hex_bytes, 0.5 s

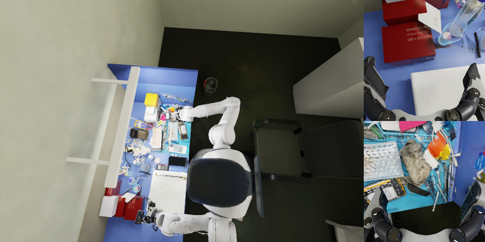R -53 1192 430, -39 87 29, 8 -29 95, 121. L -269 1139 -265, -78 59 18, 24 2 97, 121. Camera 1329, -1 95 30, 100 1 0

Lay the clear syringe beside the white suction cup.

77982D8437CC7A5807000800800800800800800000
